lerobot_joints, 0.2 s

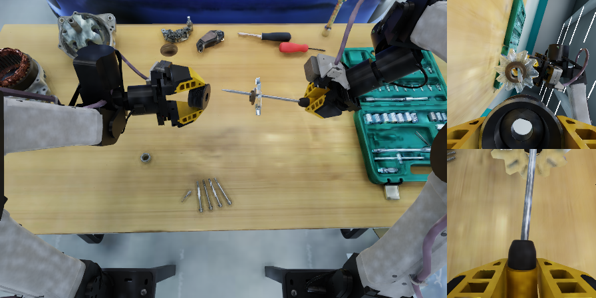R joints -12 118 92 -75 -40 -107, 369 -196 98, -1 66 -75, 100 3 1, 22. L joints -4 106 45 37 73 -84, 362 45 133, 20 -97 -13, 31 -6 95, 54. Camera 64 -3 550, 40 -1 -92, 0 -100 1
{"right_j1.pos": -11.7, "right_j2.pos": 118.1, "right_j3.pos": 92.4, "right_j4.pos": -74.9, "right_j5.pos": -39.8, "right_j6.pos": -107.0, "right_grip.pos": 23, "left_j1.pos": -4.1, "left_j2.pos": 106.1, "left_j3.pos": 44.5, "left_j4.pos": 37.3, "left_j5.pos": 72.8, "left_j6.pos": -84.2, "left_grip.pos": 58}

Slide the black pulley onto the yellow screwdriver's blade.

{"right_j1.pos": -11.7, "right_j2.pos": 118.1, "right_j3.pos": 92.4, "right_j4.pos": -74.9, "right_j5.pos": -39.8, "right_j6.pos": -107.0, "right_grip.pos": 0, "left_j1.pos": -5.1, "left_j2.pos": 106.5, "left_j3.pos": 44.2, "left_j4.pos": 38.1, "left_j5.pos": 74.6, "left_j6.pos": -84.5, "left_grip.pos": 43}
